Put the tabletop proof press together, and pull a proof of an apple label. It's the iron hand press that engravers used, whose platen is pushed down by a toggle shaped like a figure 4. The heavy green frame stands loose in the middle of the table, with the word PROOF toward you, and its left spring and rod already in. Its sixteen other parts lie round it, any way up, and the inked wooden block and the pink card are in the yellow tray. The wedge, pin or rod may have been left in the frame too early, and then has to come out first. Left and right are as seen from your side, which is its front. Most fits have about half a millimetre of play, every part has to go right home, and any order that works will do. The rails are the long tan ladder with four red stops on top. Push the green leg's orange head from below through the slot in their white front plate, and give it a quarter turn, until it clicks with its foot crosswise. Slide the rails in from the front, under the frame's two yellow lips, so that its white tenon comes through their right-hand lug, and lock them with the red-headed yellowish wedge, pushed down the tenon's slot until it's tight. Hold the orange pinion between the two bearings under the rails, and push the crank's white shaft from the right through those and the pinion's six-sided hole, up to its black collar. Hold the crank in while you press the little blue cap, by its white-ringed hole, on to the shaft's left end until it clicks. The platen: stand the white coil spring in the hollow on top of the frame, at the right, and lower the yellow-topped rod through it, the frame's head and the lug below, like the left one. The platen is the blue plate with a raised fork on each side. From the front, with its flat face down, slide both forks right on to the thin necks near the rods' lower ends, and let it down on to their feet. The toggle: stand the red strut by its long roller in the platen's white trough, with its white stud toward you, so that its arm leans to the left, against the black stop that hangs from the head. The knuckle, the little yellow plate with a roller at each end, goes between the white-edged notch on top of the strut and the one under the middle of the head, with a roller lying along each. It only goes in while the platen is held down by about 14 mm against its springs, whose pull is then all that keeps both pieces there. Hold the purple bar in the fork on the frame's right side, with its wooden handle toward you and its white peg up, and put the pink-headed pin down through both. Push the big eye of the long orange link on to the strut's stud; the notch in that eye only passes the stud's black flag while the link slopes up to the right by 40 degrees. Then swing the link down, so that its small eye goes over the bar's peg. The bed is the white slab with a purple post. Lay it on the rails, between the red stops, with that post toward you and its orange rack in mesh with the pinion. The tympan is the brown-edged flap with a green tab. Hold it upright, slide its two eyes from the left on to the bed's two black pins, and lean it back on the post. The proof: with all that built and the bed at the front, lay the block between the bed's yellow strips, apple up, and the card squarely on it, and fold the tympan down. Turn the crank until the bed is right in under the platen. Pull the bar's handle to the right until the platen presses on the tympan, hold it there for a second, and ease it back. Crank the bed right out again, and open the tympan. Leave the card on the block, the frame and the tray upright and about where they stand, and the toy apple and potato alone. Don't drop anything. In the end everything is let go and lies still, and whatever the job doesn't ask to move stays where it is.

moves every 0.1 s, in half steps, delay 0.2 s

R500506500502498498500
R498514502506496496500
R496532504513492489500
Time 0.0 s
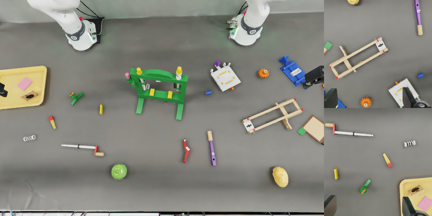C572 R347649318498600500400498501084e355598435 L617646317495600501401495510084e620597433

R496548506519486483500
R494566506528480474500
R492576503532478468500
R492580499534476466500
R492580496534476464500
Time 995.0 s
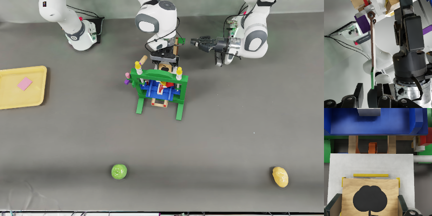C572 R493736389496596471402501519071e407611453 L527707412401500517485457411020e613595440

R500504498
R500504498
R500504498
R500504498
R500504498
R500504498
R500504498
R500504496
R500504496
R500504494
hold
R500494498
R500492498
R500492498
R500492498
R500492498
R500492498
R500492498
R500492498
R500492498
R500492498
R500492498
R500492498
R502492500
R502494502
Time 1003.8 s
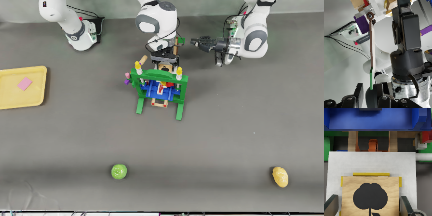C572 R494738389496596471402501518080e407612453 L527707412401500517485457411020e613595440

R496498498
R496498498
R496498498
R496500498
hold
hold
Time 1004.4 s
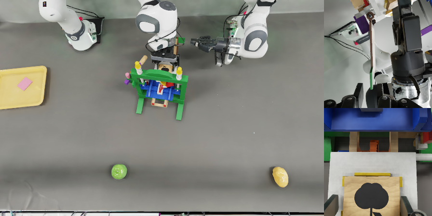C572 R494737389496596471402501518080e407611453 L527707412401500517485457411020e613595440

hold
R500494500
R500486504
R501464510
R503444516
R505414520
R504390524
R503368518
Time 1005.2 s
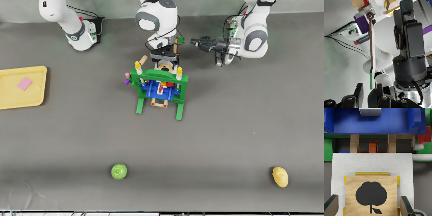C572 R494733390495596472402501519080e405610453 L527707412401500517485457411020e613595440

R499354512
R490348501498498502500
R485350491500500504500
R473354478501500508500
R468358468503498510500
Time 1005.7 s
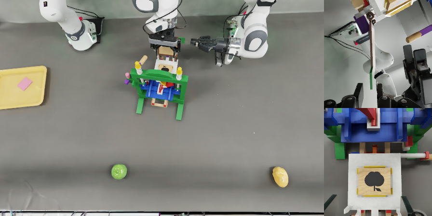C572 R494708394495597474402501521080e394603454 L527707412401500517485457411020e613595440

R464360460505498512500
R465362456505500512500
R465370454507500512500
R465376452509500511500
R465404448511500509500
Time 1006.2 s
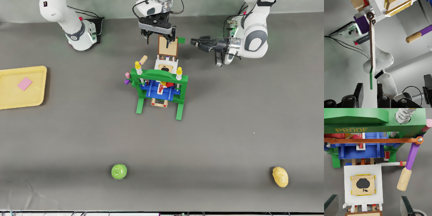C572 R485679388488597478403493524080e386600452 L527707412401500517485457411020e613595440

R466430442512500505500
R471458446512500505500
R470482440510500503500
R468496434510500501500
R466504428510500501500
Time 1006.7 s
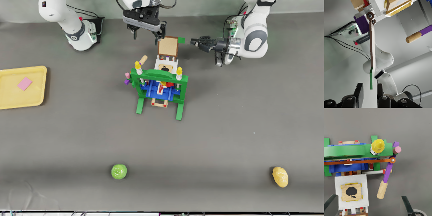C572 R474661378483597485405487527080e384599449 L527707412401500517485457411020e613595440

R481508445508498501500
R480508443506498500500
R478508438506498500500
R470510430508500501500
R480510441506500500500
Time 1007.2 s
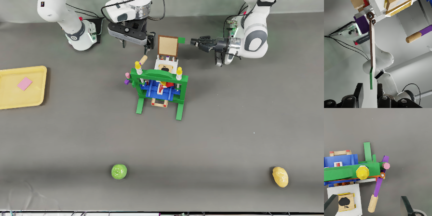C572 R465660367482598490405486529080e383599447 L527707412401500517485457411020e613595440

R478508436506500500500
R476508434506498500500
R471508426508498501500e526518464
R480508439506498500500e526516468
R478508434508500499500
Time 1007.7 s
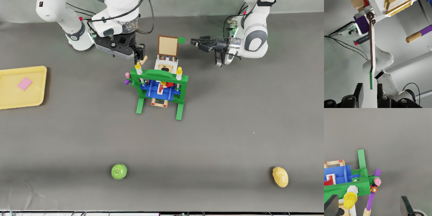C572 R455660357482598494406485531080e383600444 L527707412401500517485457411020e613595440

R476510432508500499500
R471508424508498499500
R482510437506498500500
R478510432506498500500
R474510428506498500500
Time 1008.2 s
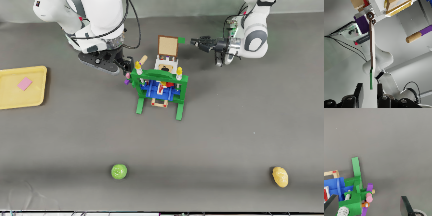C572 R446660346483598499407484533080e384602439 L527707412401500517485457411020e613595440

R467510420508500501500
R478510432
R472516432
R466522434504498498500
R458526433506498498500
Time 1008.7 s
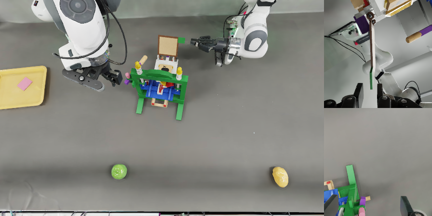C572 R437660335483598503408483535080e386604433 L527707412401500517485457411020e613595440

R446534436506500496500
R438540440504500496500
R435546448504500496500
R462540462502498496500
R462546468502496494500
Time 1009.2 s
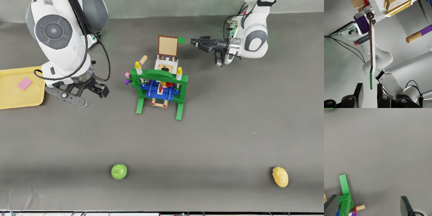C572 R424663326483598507409482537080e386606428 L527707412401500517485457411020e613595440

R458552467501496492500
R444560466501498492500
R456552473501498492500
R449552477503498490500
R447550477501498490500
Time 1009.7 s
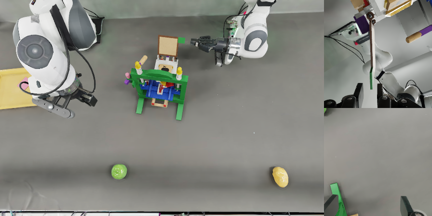C572 R412669321483598509410481539080e384606426 L527707412401500517485457411020e613595440

R440552474501498488500
R455544481501496488500
R451544481501498488500
R449546479501498490500
R439550476501498490500
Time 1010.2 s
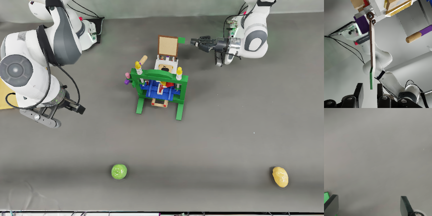C572 R400677317486598511410482540080e381606424 L527707412401500517485457411020e613595440

R455544479499496490500e477498491
R449546477499498490500e477500487
R447548475499498490500
R440552472501498490500
R455544477499498490500
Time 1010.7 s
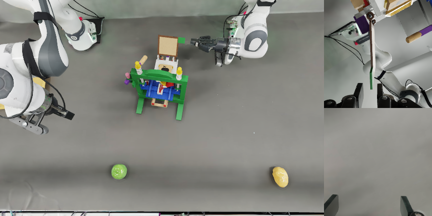C572 R388683314488598513411484542080e378606422 L527707412401500517485457411020e613595440

R454548473499498492500
R450552471499498492500
R440560466501498492500
R452552469498498494500
R444554474498498494500
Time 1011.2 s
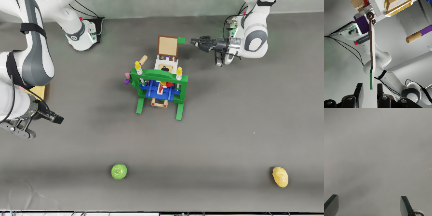C572 R376688312492599515411486544080e375607420 L527707412401500517485457411020e613595440

R439556482498498494500
R433558490498498494500
R424558501496500494500
R421558511494500494500
R423556519494500494500
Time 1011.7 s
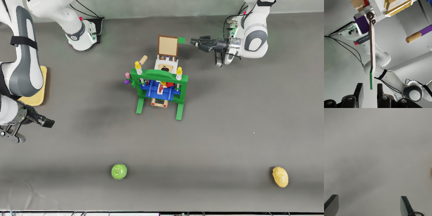C572 R363696310494599516412487545080e373608417 L527707412401500517485457411020e613595440

R451540519495498492500
R454534525495498492500
R452532529493498492500
R440536536493498492500
R450530531495498492500
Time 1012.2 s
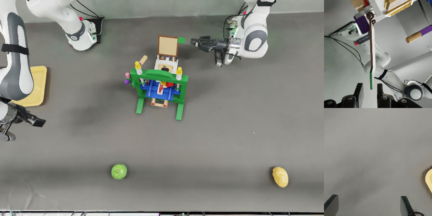C572 R349703314495599516413488548080e369607418 L527707412401500517485457411020e613595440

R444532533494498494500
R440532532492498494500
R432538536492498496500
R446532529494498496500
R444532533494498496500
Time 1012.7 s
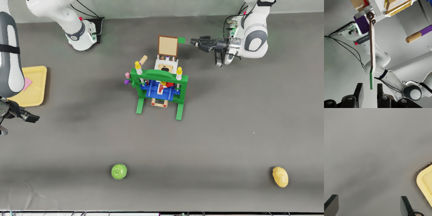C572 R337708320499599515414491550080e365604421 L527707412401500517485457411020e613595440

R440532532492498496500e467488520
R430534536492498496500e465488520
R444528529492496496500
R442528530492496497500
R442528530492496497500
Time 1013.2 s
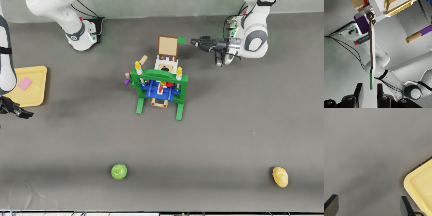C572 R325714327501599514415494553080e361603422 L527707412401500517485457411020e613595440

R434534534492496497500
R446528529494496498500
R440528532494498498500
R438530532492498497500
R432534536492498497500
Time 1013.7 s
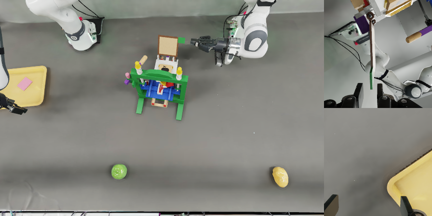C572 R313719333503599514416495554080e357603423 L527707412401500517485457411020e613595440

R448528527492498497500
R452530535492498497500
R453530541490500497500
R449534551488500497500
R450532565488500497500
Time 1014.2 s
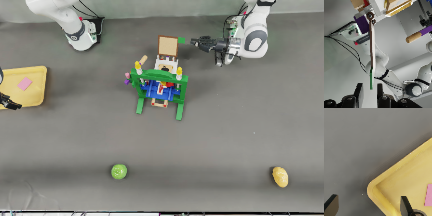C572 R301724341503599513417495555080e354603424 L527707412401500517485457411020e613595440

R455530573488500497500
R461526580486500499500
R476516559488498499500
R476514563488496501500
R474514566490494503500
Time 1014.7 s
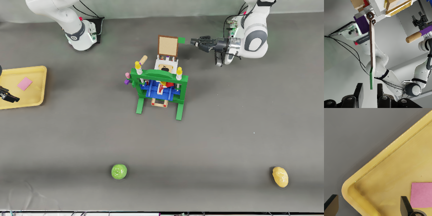C572 R292730353504599510419498559080e351601427 L527707412401500517485457411020e613595440

R465516576490494505500
R472514562490494503500
R472514564490496503500
R470514568488496503500
R467516572488496505500
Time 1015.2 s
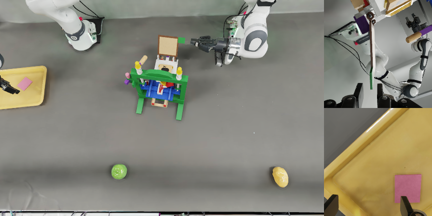C572 R286734366503600507420498560080e347599435 L527707412401500517485457411020e613595440

R474514560490494503500
R479510553490494503500
R481508541490494503500
R482506535490494503500
R482506531490494503500
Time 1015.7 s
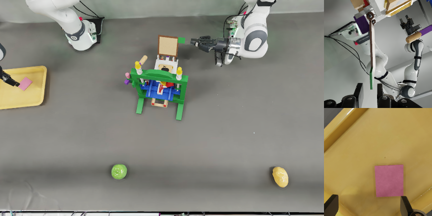C572 R281737378502600505421499561080e343597443 L527707412401500517485457411020e613595440

R484504527492494503500
R485502521492494503500
R489500513492492503500
R489500511492492503500
R489500511494492506500
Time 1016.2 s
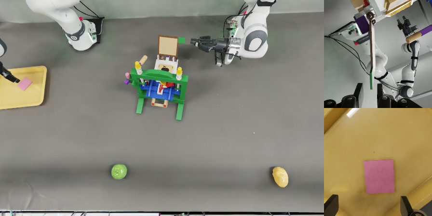C572 R279739384502600503422500562080e341597446 L527707412401500517485457411020e613595440

R487500513494494506500
R487500515494494504500
R489500511492494503500
R492498507492494503500
R494496502494494504500
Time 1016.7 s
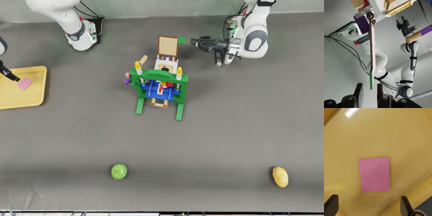C572 R277739386502600503422499562080e341597447 L527707412401500517485457411020e613595440

R494496500494494504500
R494496498494494504500
R494496500494494504500
R496496500494494504500
R498496500496496502500
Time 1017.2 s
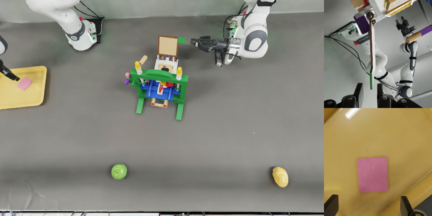C572 R277740387501600502421499562080e340597448 L527707412401500517485457411020e613595440

hold
hold
hold
hold
R498504502
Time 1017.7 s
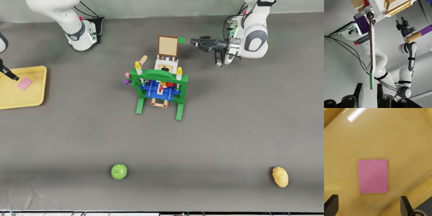C572 R277739387500600499420501560080e340597451 L527707412401500517485457411020e613595440

R498504502
R498504502
hold
hold
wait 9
R500498498
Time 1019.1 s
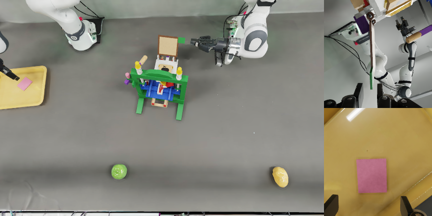C572 R276739387500600500420500560080e340597450 L527707412401500517485457411020e613595440

R500496498
R500496498
R500506496
R498516496500498500500
R498544494500496498500
R499570492500494498500
R496586494504494502500
R492590501510494507500
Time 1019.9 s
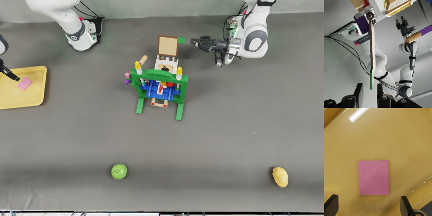C572 R277741386502600497419503559080e341597446 L527707412401500517485457411020e613595440

R488580505510496507500
R486554503506498504500
R484536497
R486524493
R489518491
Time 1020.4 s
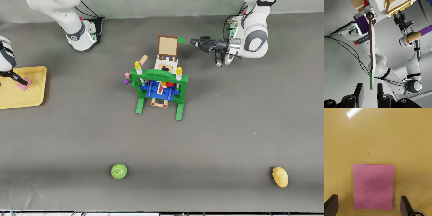C572 R277756386499600501417498556080e344603425 L527707412401500517485457411020e613595440

R491514491
R492514494
R492516494
R494514494
R492514494
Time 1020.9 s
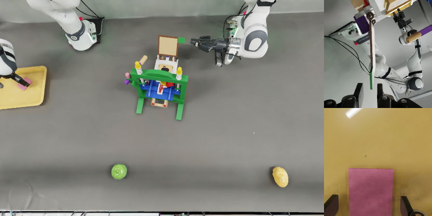C572 R277760386499600501417499556080e343605421 L527707412401500517485457411020e613595440

R492512494
R492508494
R492506494
R492502494
R492500494
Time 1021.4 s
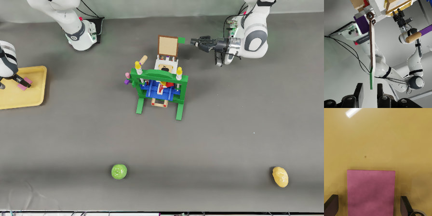C572 R277762386499600501417499555080e342607418 L527707412401500517485457411020e613595440

R492500494
R492500494
R494500496
R496500498
hold
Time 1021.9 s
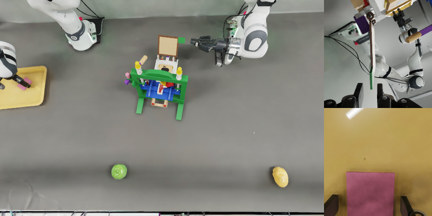C572 R276762386499600500417500556080e342607418 L527707412401500517485457411020e613595440

hold
R502500498500500498460
R502500500500500498460
R500500500500500498460
R508496501502498498460e504496504
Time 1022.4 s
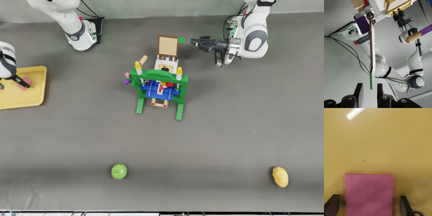C572 R275762385499600500417500556071e342607418 L527707412401500517485457411020e613595440

R514500499502498498460
R512498501502498498460
R510498503502498498460
R510498503
R510498503
